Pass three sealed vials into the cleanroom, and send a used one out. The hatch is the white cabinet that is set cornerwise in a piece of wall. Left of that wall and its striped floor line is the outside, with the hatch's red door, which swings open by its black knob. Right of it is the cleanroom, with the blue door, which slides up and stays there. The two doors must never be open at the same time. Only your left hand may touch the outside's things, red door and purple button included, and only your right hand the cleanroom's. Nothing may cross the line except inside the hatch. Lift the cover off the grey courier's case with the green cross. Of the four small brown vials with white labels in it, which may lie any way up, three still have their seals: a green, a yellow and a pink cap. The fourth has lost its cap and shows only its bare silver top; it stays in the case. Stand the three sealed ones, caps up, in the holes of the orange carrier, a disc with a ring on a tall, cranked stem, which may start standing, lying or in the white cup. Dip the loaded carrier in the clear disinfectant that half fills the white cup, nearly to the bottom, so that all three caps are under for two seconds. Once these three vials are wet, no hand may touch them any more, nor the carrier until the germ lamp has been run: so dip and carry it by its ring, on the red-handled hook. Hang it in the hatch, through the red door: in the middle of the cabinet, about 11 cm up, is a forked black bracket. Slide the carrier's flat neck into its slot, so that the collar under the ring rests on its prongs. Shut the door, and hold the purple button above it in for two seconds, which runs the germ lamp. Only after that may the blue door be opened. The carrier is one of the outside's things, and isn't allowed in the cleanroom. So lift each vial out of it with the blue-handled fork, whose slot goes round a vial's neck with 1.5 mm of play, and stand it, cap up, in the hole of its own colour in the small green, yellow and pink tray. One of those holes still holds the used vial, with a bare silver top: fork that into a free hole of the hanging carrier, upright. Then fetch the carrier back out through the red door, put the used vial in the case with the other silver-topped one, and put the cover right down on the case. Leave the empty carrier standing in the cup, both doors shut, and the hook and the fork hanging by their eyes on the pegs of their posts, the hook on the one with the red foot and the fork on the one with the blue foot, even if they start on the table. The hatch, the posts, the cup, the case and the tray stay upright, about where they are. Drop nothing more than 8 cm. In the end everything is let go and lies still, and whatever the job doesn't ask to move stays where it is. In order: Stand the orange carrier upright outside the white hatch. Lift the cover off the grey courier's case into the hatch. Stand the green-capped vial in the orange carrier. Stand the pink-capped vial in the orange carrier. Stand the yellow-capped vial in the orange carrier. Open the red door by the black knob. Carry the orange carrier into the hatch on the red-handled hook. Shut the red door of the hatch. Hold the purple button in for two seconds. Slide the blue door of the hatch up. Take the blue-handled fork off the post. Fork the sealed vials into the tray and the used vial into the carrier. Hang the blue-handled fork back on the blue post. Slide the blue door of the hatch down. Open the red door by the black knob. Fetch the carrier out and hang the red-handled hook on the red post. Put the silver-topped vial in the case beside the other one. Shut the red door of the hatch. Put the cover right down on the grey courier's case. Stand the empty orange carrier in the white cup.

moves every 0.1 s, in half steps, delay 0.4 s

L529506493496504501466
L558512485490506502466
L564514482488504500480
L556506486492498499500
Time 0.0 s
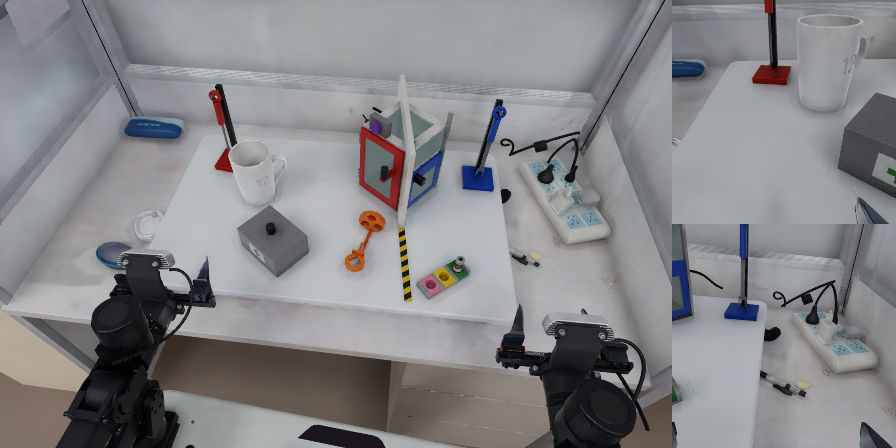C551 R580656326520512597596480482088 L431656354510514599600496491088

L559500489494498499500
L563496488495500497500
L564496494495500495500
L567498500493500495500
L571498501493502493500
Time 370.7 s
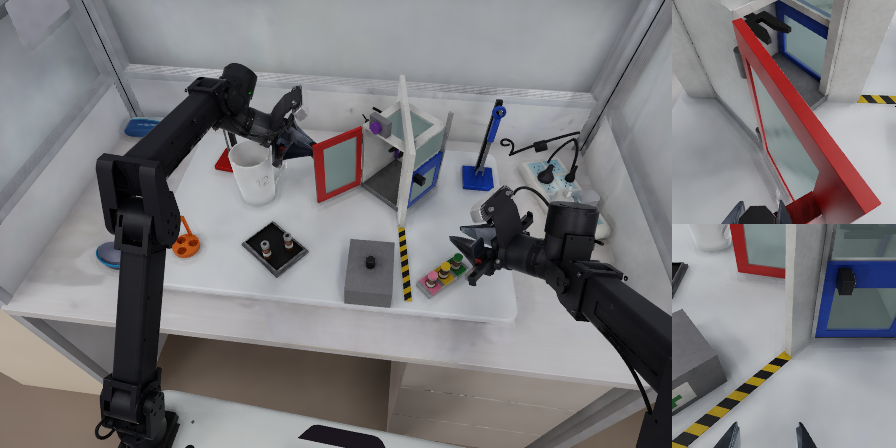C551 R551654362441546567571490570028 L486645410587549506508499400015

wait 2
L506498475500488498490
L513498451500476498490
L523498447500468498490
L531498456500464498490
L536496463500464498490
L540496462500466498490
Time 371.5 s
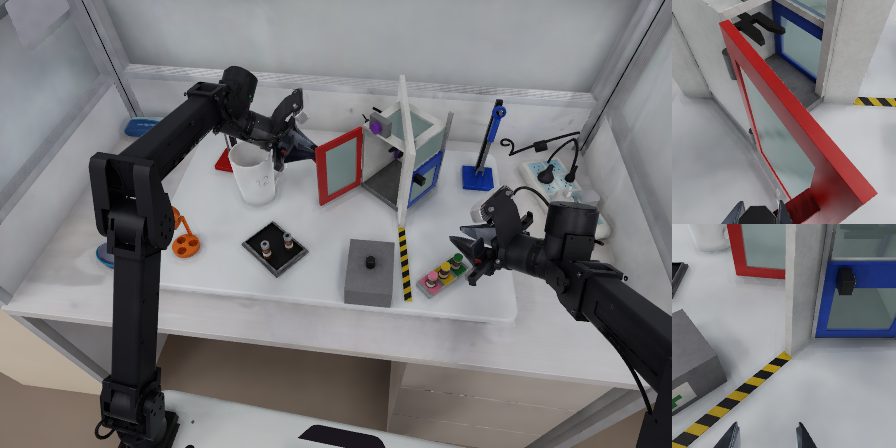C551 R551654362441546567571490570028 L487645405587549509511499401015

L549496467500466498490
L555498468499468496490
L565496476499470496490
L566496484499472496490
L545496490499482496490
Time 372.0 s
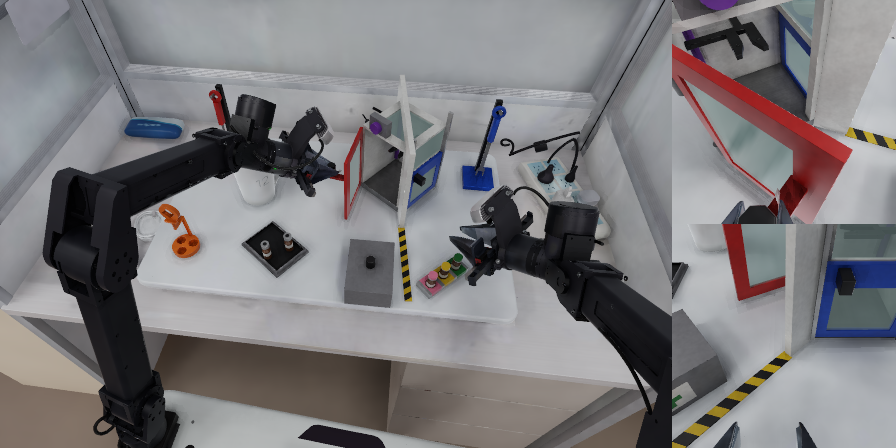C551 R551654362441546567571490570028 L496645394581549533538499408015

L542496496501484496490
L547496500501486496490
L547496500501486496490
L537496503501488496490
L534496506503490495490
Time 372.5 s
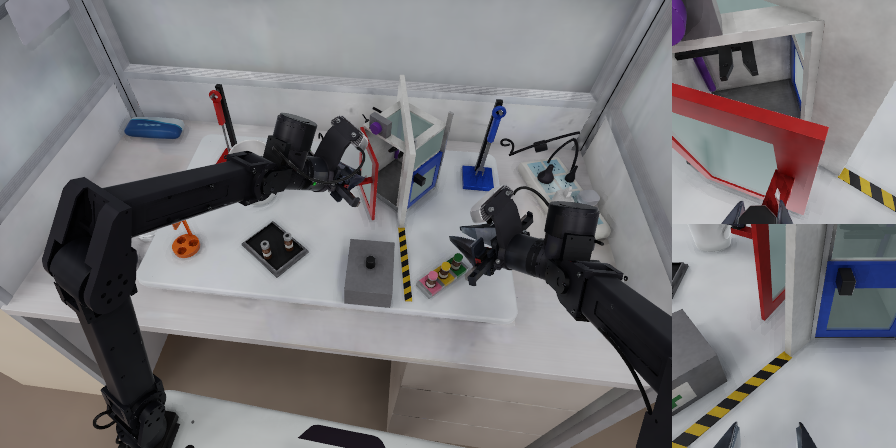C551 R551654362441546567571490570028 L508645390571550550558499419015

L529496505504492497490
L521496504504496497490
L519496505504496497490
L520496507504496497490
L522496508504494497490
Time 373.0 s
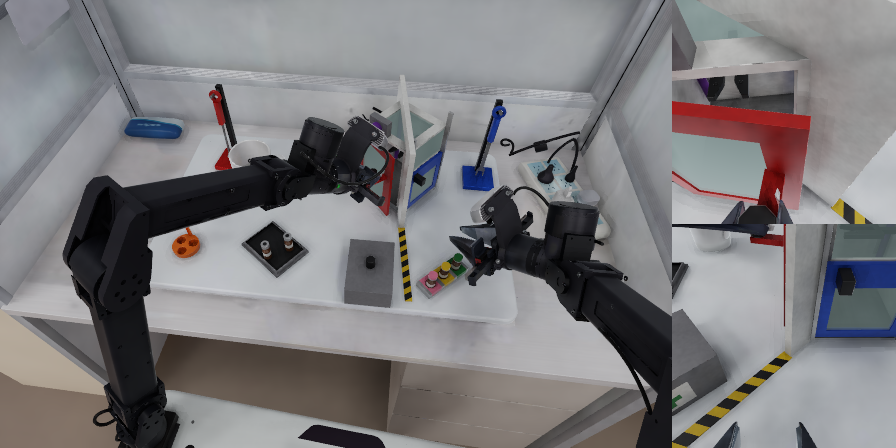C551 R551654362441546567571490570028 L516645391565550558567499426015

L522496510504492497490
L518496509504494497490
L511496506
L509496504
L509496504
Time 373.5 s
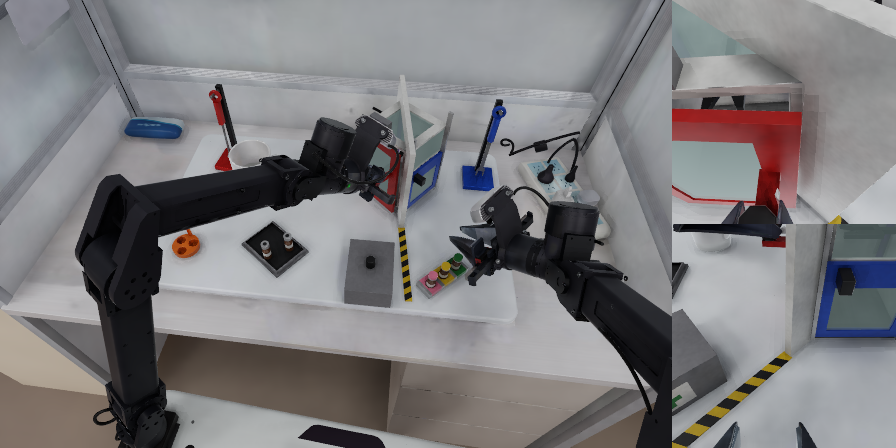C551 R551654362441546567571490570028 L519645392563550560569499428015

L507496505
L507496503
L505496503
L503496504
L502496502
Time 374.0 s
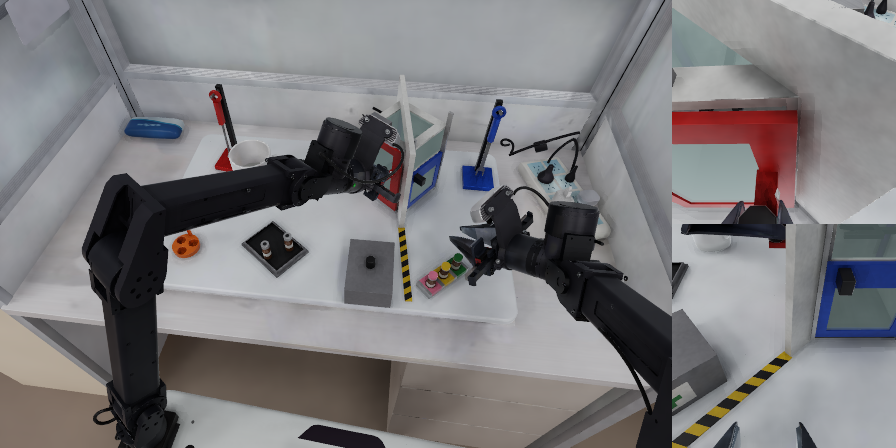C551 R551654362441546567571490570028 L520645393562550561571499429015

L500496502
hold
hold
hold
hold
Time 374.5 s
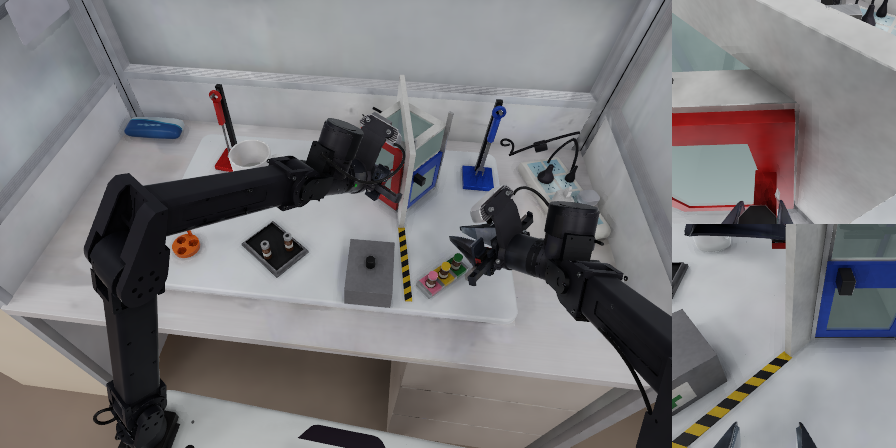C551 R551654362441546567571490570028 L521645393562549561571499429015

L500498502500500498516
L500498502500500498516
L500500500500500500513
L495514495495500505500
L493516493495500505500
L495514495495500505500
L497510496
L498506498
hold
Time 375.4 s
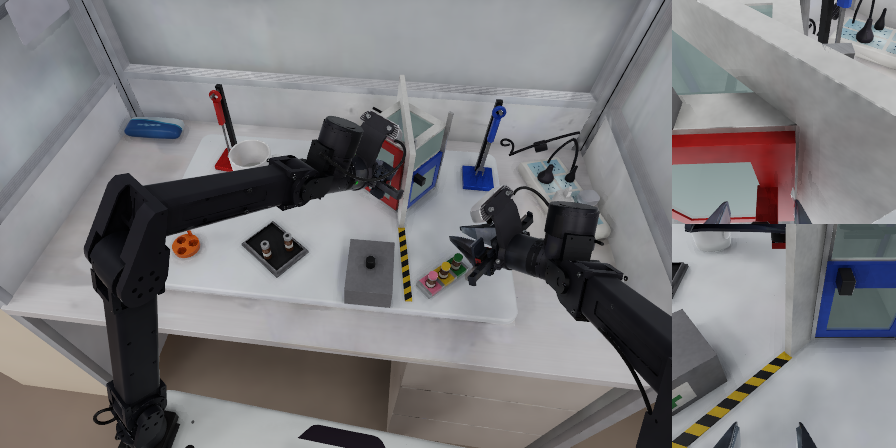C551 R551654362441546567571490570028 L522643394563546562571499429030

L483488485
L468474467
L464478446497502505500
L470492434493504507500
L479510441492504510500
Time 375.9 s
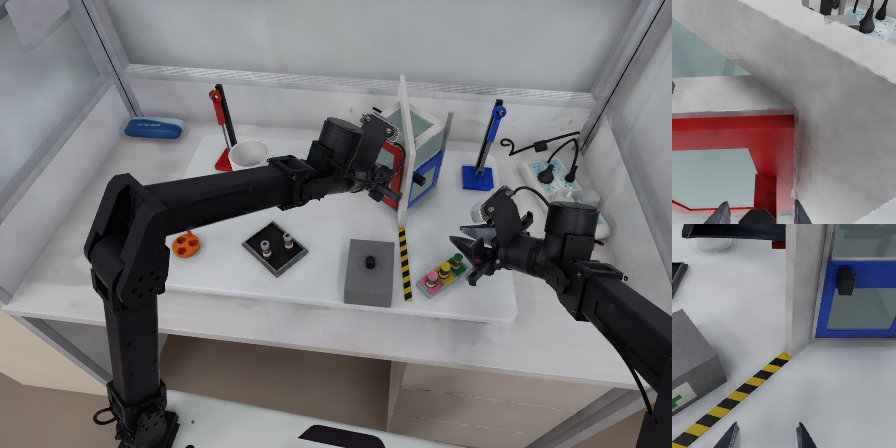C551 R551654362441546567571490570028 L521644393562549561571499429030

L481520440490504512500
L480520435490504512500
L481520432490504512500
L481520432488504512500
L480522433488504514500
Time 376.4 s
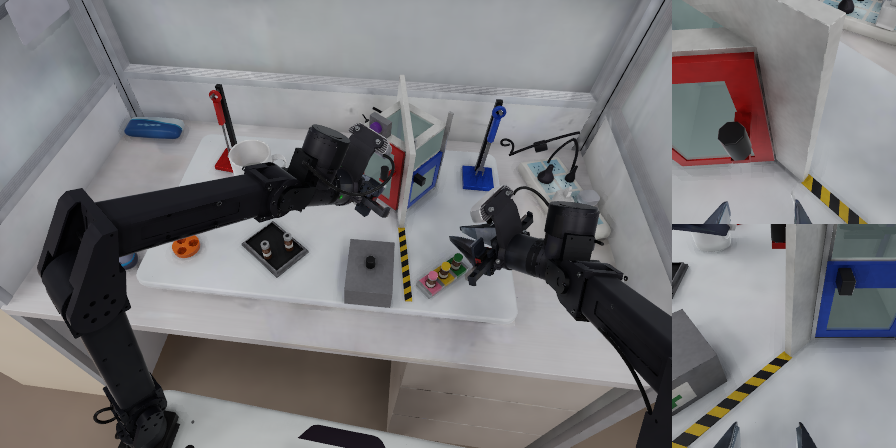C551 R551654362441546567571490570028 L514642379562554557568499427030

L480522437488504512500
L485516460494502509500
L486514468495500507500
L486512468495500507500
L488512468493500507500
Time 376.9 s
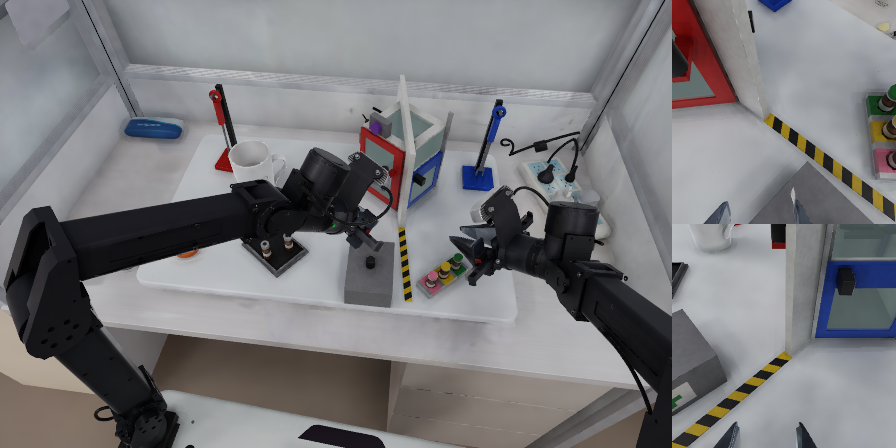C551 R551654362441546567571490570028 L511645362559564549564499423030

L489512474495500507500
L490510477495500505500
L490508481
L491508485497500505500
L493508483
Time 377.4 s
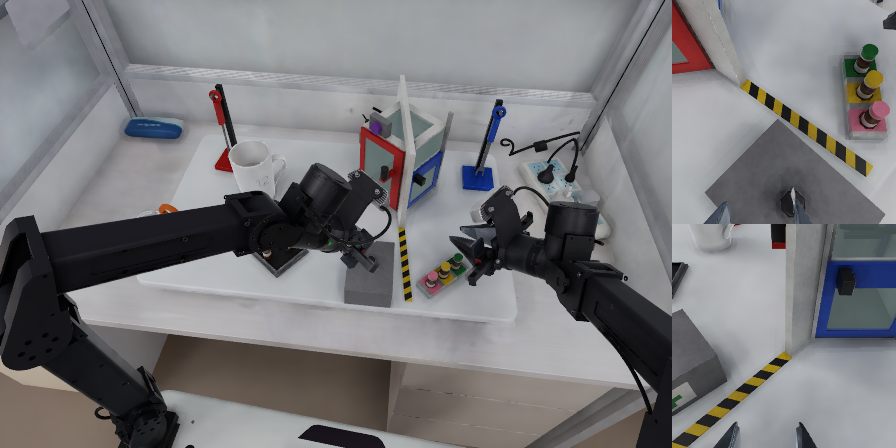C551 R551654362441546567571490570028 L509647355557569545563499422030

L493508483497500505500
L494506487
L493506493
L493504497
L496504499
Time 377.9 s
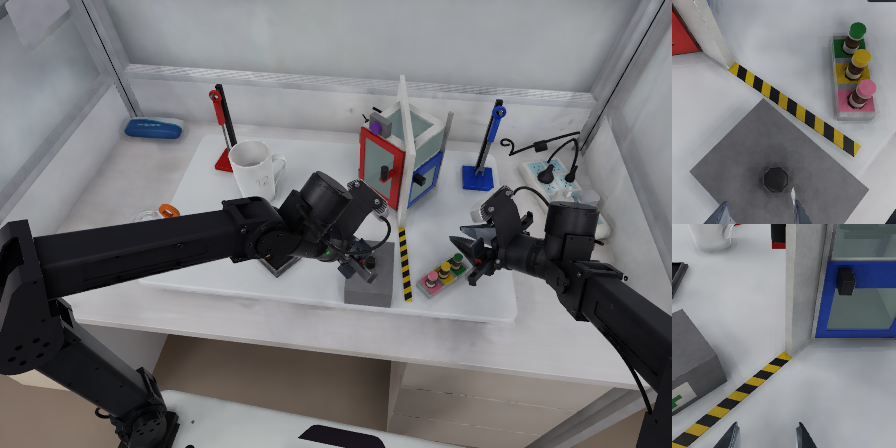C551 R551654362441546567571490570028 L508648351556571543562499421030

L496504499
L496504499
L496504499
hold
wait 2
L509522506500500500510
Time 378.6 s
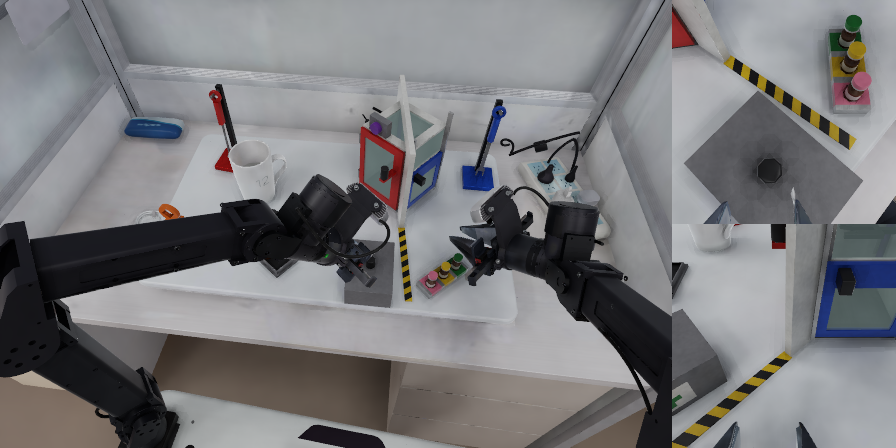C551 R551654362441546567571490570028 L507649350555572543562499421030

L516538511500498500510
L519536513500498500506
L519528513
L519520513
L514522512
L512518510
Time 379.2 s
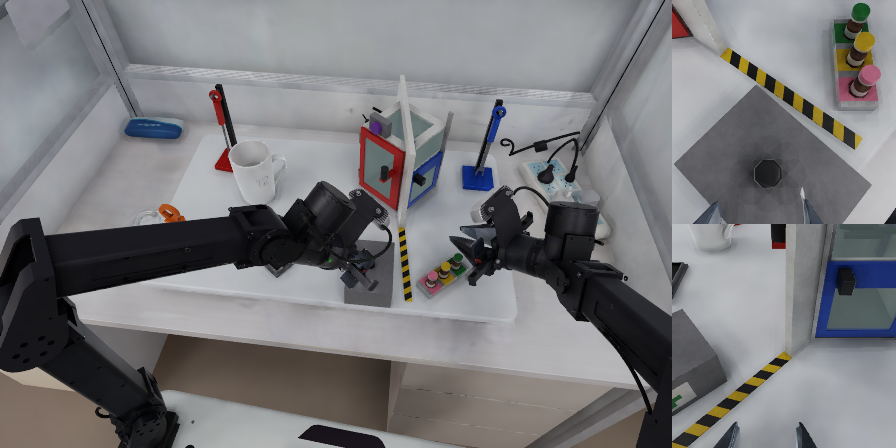C551 R551654362441546567571490570028 L508653351554573542563499422039

L512516510
L510516508
L510514508
L510514508
L508512509
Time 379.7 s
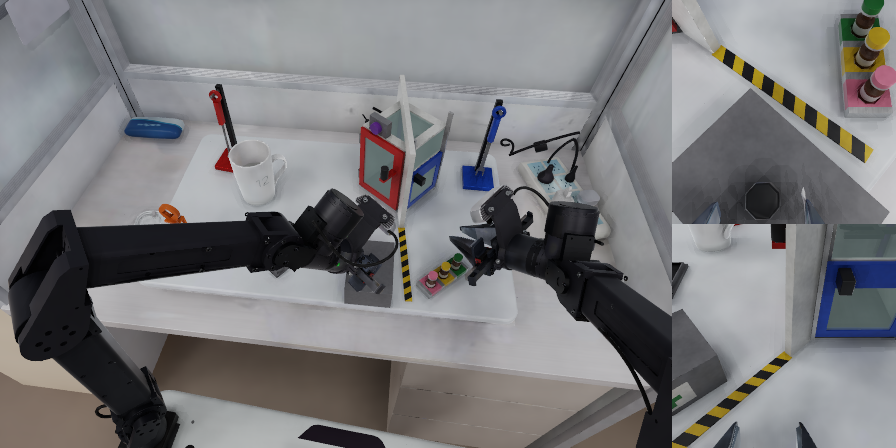C551 R551654362441546567571490570028 L511659353554573543563499422039

L505506505
L505502503
L505502503
L505502503
L502502502
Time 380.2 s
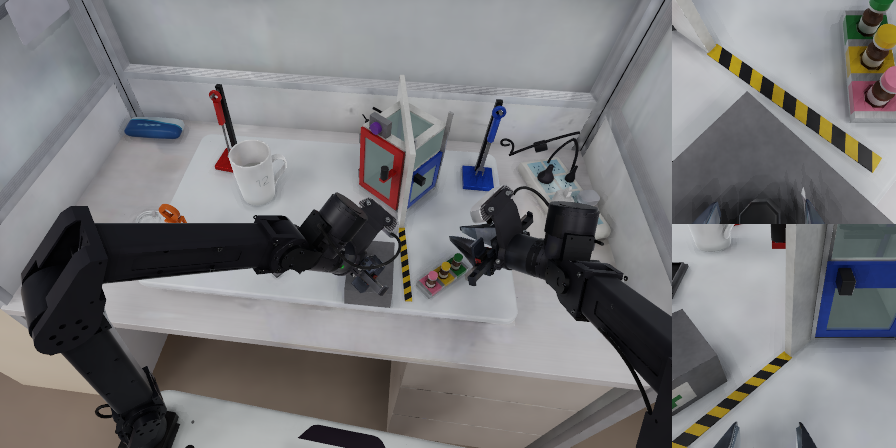C551 R551654362441546567571490570028 L512662354554572543563499422039

L502500502
hold
L500500502500500500460
L500500500500500500460
L500500500500500500475
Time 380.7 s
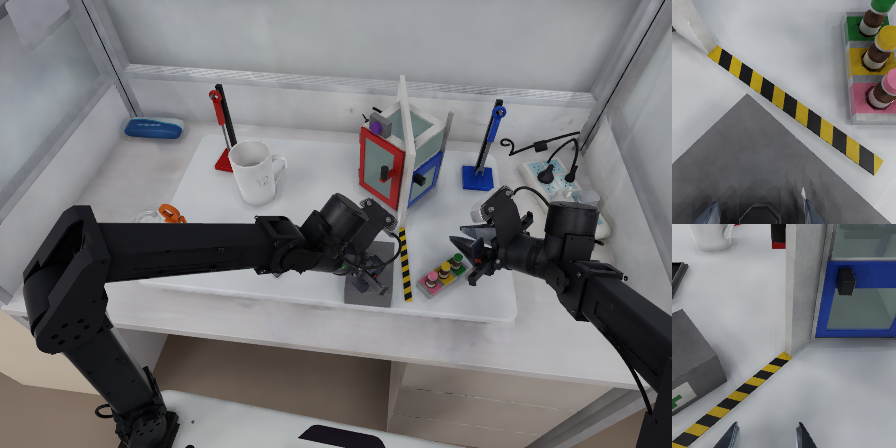C551 R551654362441546567571490570028 L512662354554572543563499422039

L500500500500500500484
L500500500500500500484
L500500500500500500484
hold
hold
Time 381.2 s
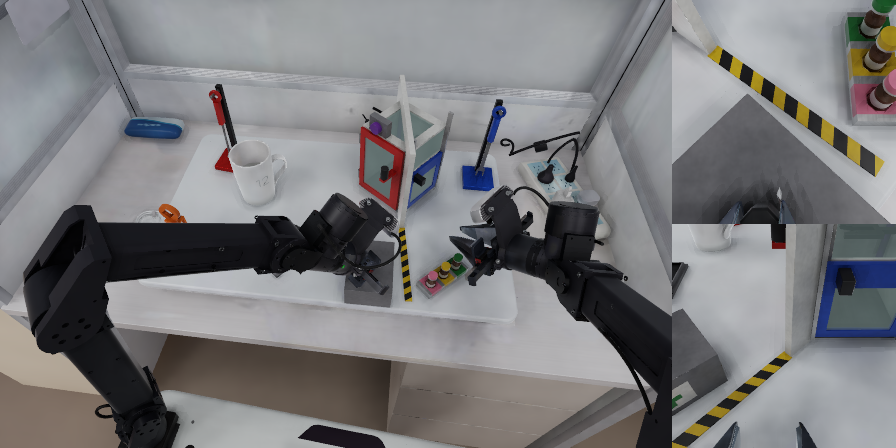C551 R551654362441546567571490570028 L512662354554572543563499423017

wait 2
L492468499500494500490
L484436499500490500490
L459422497500476498490
L439424499501462496490
L424450508500456500490
L424464518500454500490
L446478516500468500490
L447484522500470500490
L438488530500466500490
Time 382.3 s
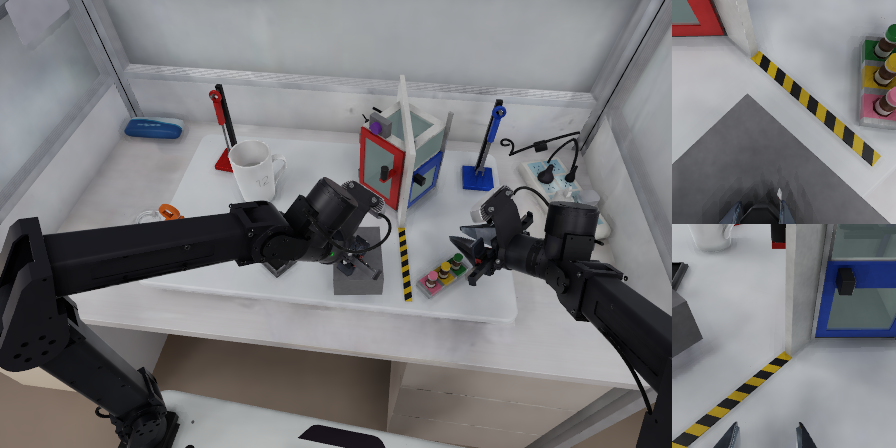C551 R551654362441546567571490570028 L503649354545572553577499436017

L444488529502470500490
L443492531502468500490
L437498534502466500490
L440498529502470500490
L441496531502470500490
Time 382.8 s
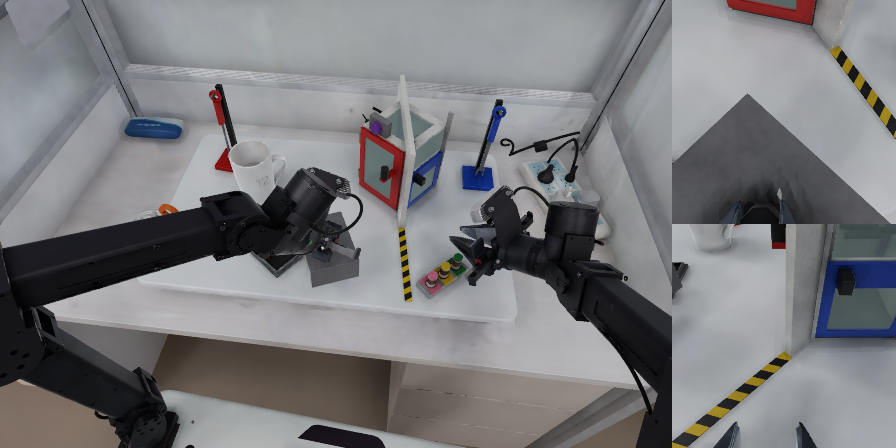C551 R551654362441546567571490570028 L492646358532573561589499455017

L443496531500470500490
L443498531502470502490
L463496519502480502490
L472494515502484500490
L470496516502484500490
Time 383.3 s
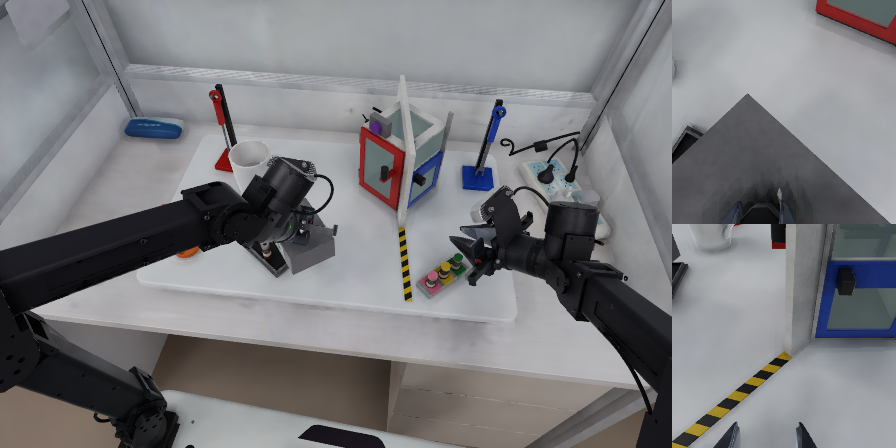C551 R551654362441546567571490570028 L480646366518573566597498476017

L468494516502484502490
L472494515502484502490
L478494512502488502490
L480494512502490502490
L480494512502490502490
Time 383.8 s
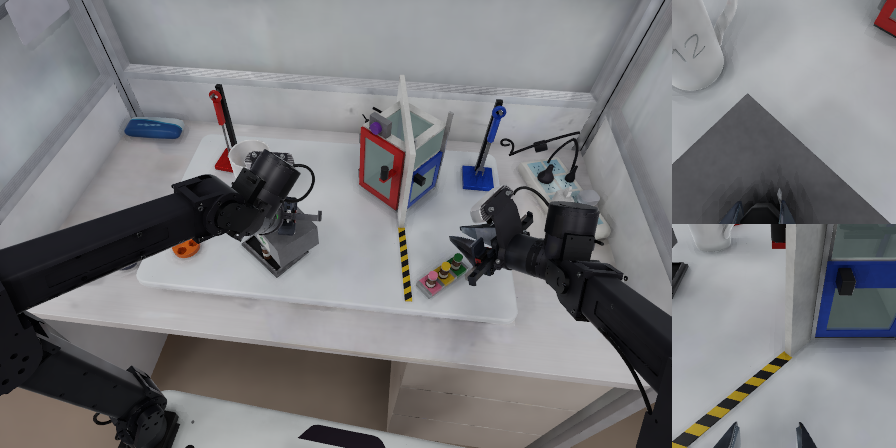C551 R551654362441546567571490570028 L472646371508573568600498491017

L480494512502488502490
L481494510502488502490
L487494506502492502490
L491494504
L492494503
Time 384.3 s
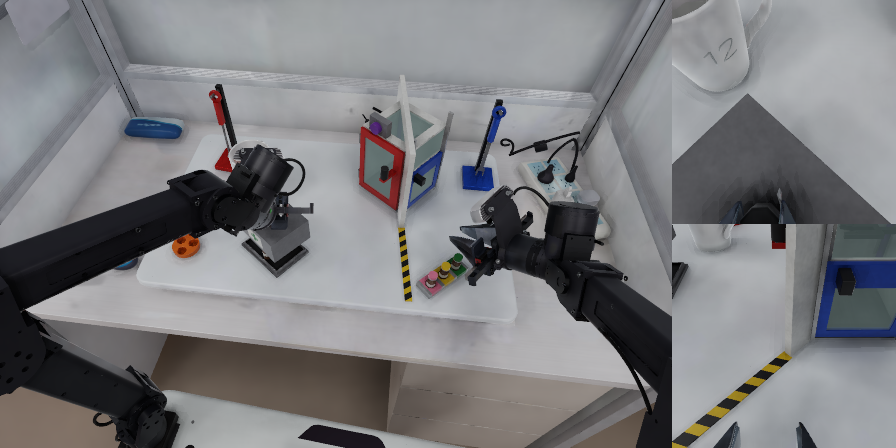C551 R551654362441546567571490570028 L469646373503573568600498498017

L492494503
L494494503
L494494503
L496494503
L498496502
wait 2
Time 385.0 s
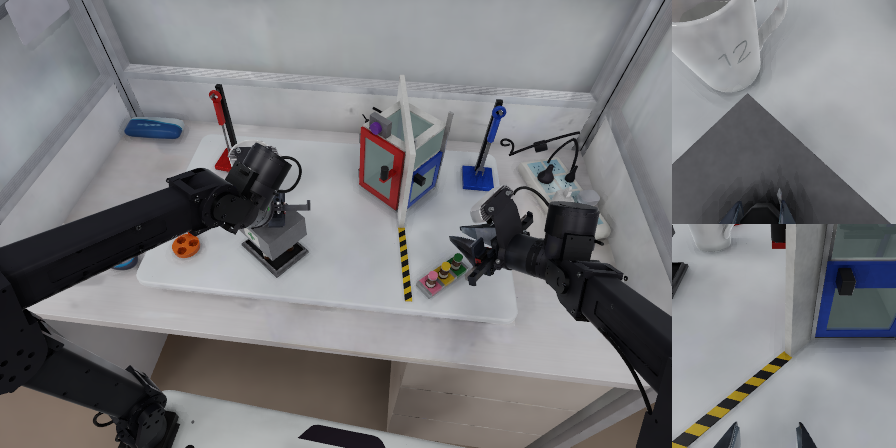C551 R551654362441546567571490570028 L467646374500573569600499501017

hold
L500516500
L500530500
L500540500
L502536502
L503528504
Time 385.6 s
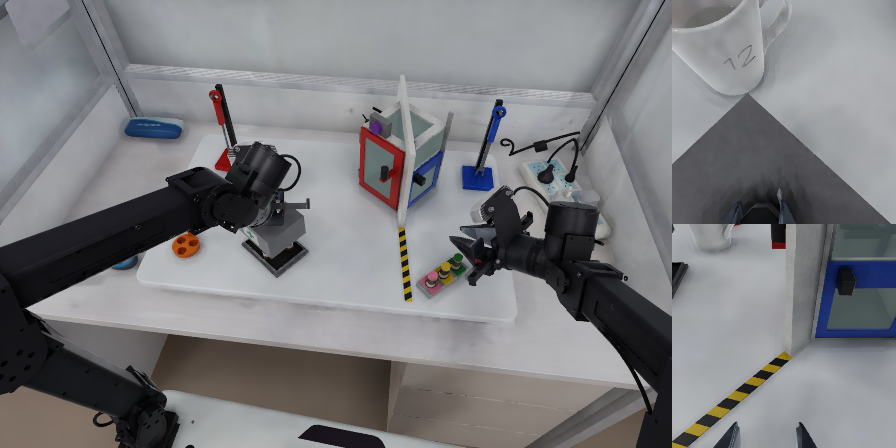C551 R551654362441546567571490570028 L467646374499572569600499502017

L503516504
L503514504
L500514502
L500518500
L502518502
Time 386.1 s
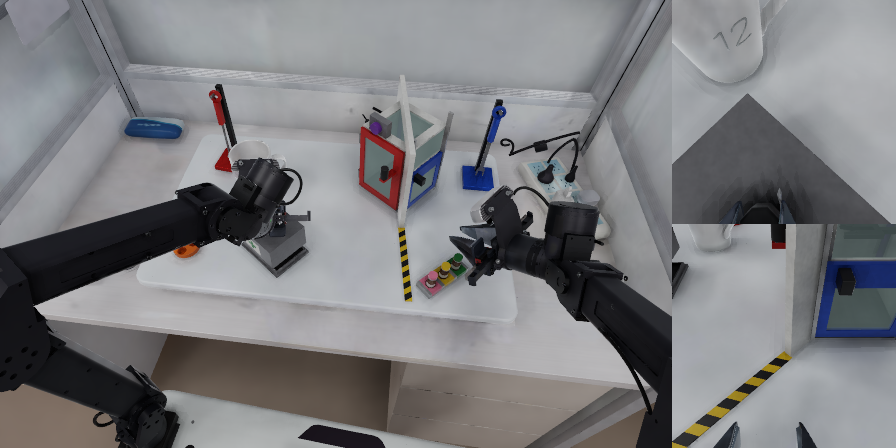C551 R551654362441546567571490570028 L466653374499573569600499502017

L502518502
L502516502
L502510502
L502506502
L500504500
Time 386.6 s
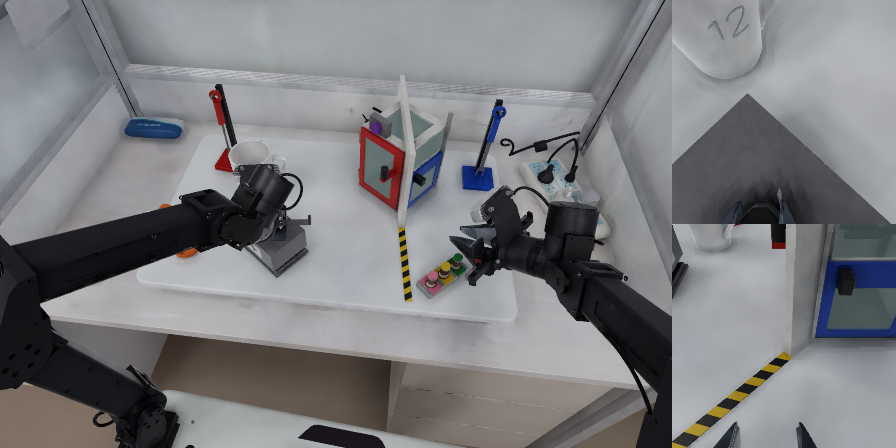C551 R551654362441546567571490570028 L466657374499572569600499502017

L500504500
hold
hold
hold
hold
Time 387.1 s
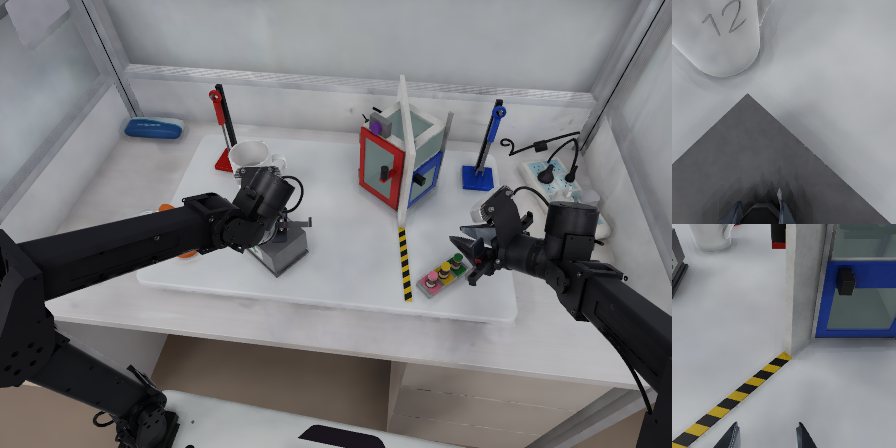C551 R551654362441546567571490570028 L467657374499572569600499502017

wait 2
L502504498
L504508497498502500490
L502512498
L502514500
L502512500
L502508500
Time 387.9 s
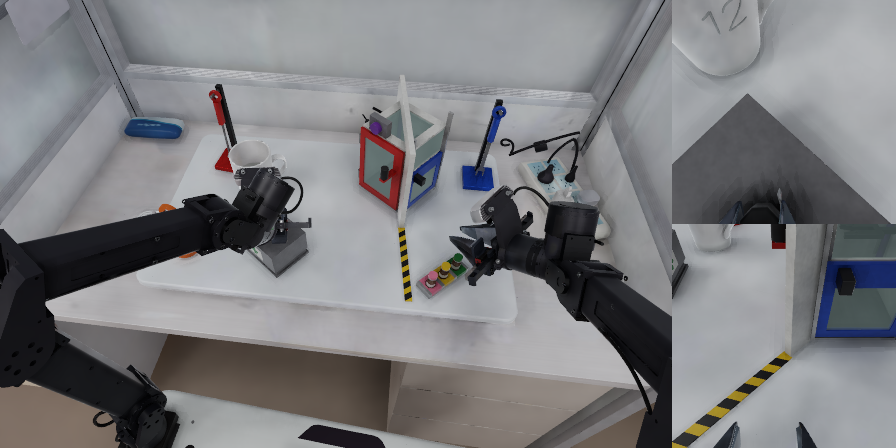C551 R551654362441546567571490570028 L466658374499572569600499502017

hold
hold
hold
L500502498500500500518
L500502498500500500518
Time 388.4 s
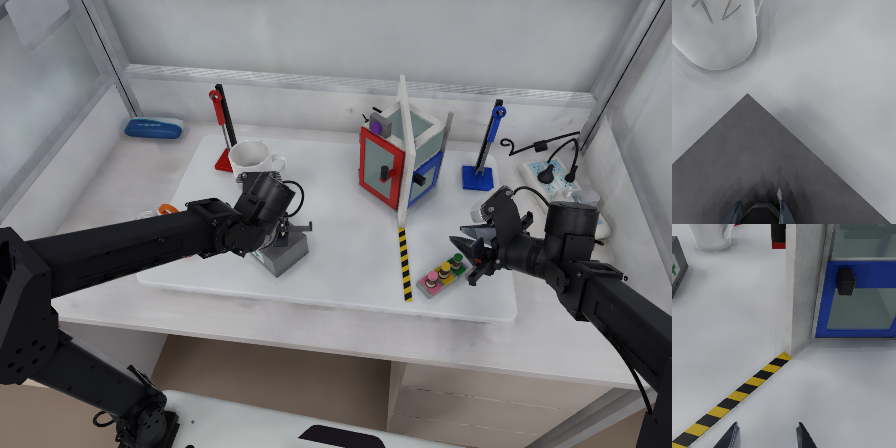C551 R551654362441546567571490570028 L467660374500572569600499502017

L500502498500500500514
hold
hold
hold
hold
hold
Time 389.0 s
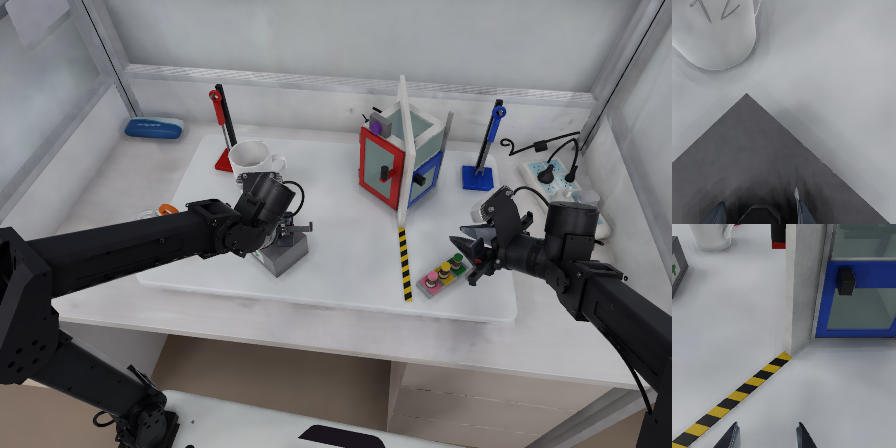C551 R551654362441546567571490570028 L467661374500572569600499502033

hold
L498472490
L498446480
L485440482500486502500
L467452488498472502500
L452474493498462502500
L449482497500458502500
L449486501500456502500
L450486503500456502500
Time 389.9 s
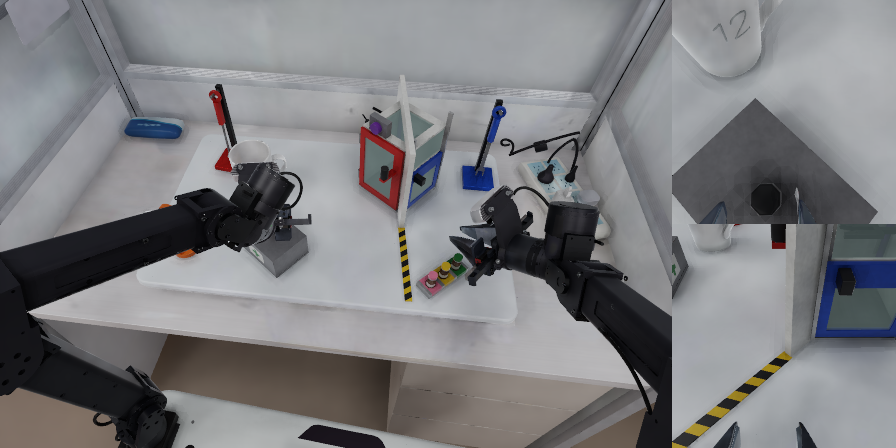C551 R551654362441546567571490570028 L465651372495572569600499508033

L449488501500456502500
L447488502500456502500
L447488502500456502500
L449486501500456502500
L449486499500456502500
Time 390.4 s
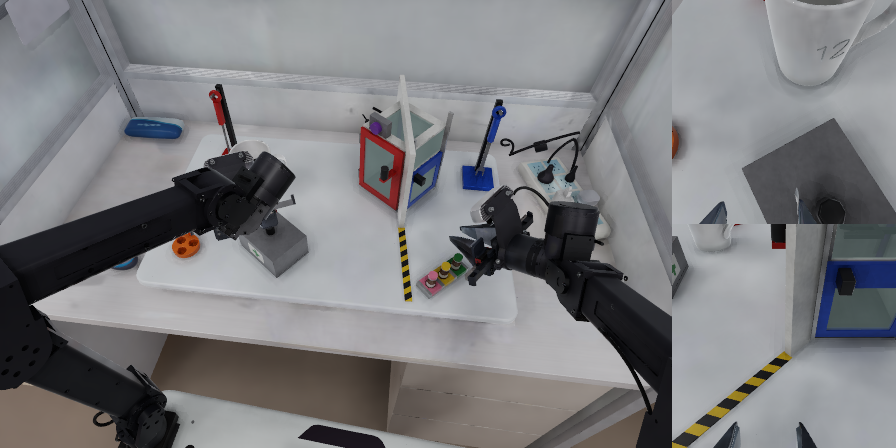C551 R551654362441546567571490570028 L456647373475572565593500536033

L449486497501456504500
L449486497501456504500
L449486497501456504500
L449486497501456504500
L449486497501456504500
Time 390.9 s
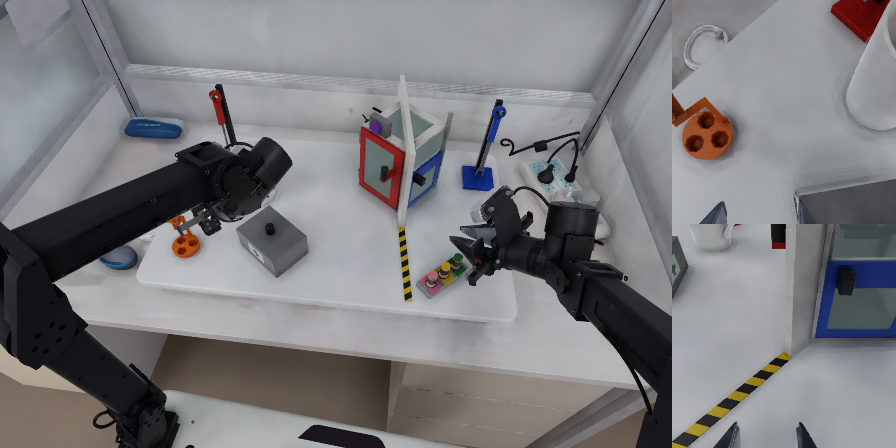C551 R551654362441546567571490570028 L446644375455571554576499565033

L453486496501460504500
L457486496501466506500
L464488494499472506500
L477492494499482504500
L480494493499486504500
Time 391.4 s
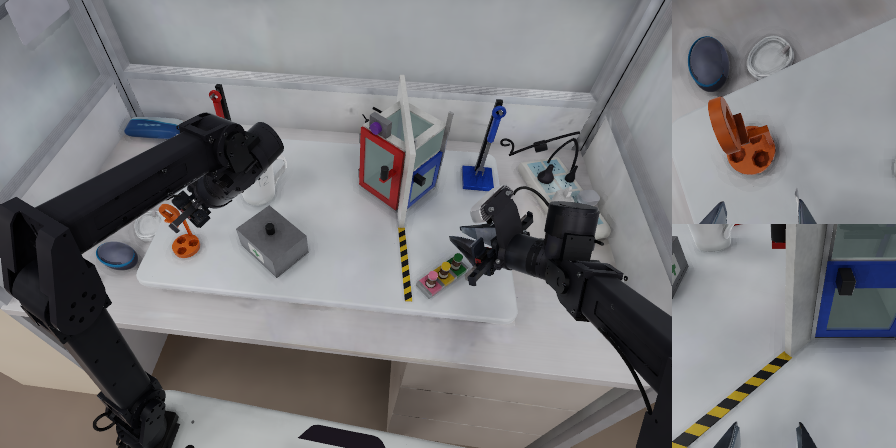C551 R551654362441546567571490570028 L436641376439571536550498587033

L481494495499486504500
L477492496497484505500
L477492496497484505500
L479494496496484503500
L483494495498488502500
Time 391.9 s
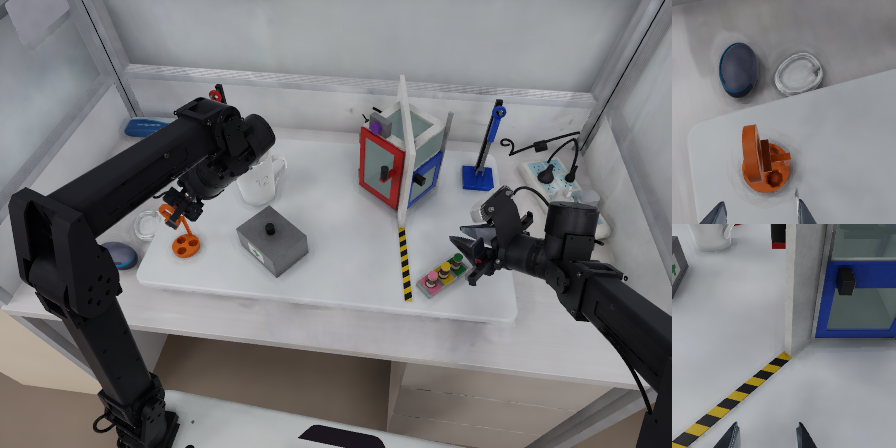C551 R551654362441546567571490570028 L430639377433570526533497594033

L489498494496492503500
L495498493
L495500493
L495500495
L495500495
